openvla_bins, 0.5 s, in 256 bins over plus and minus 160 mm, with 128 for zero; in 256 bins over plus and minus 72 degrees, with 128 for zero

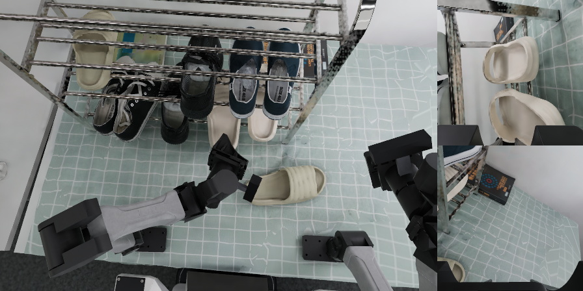R 379 33 653, 6 -60 80, 89 -33 -32, 49. L 13 -18 809, 42 -70 58, -11 59 80, 15. Camera 915, 0 -30 -96

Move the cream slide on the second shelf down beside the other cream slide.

128 128 128 128 128 128 169 139 153 146 119 131 134 32
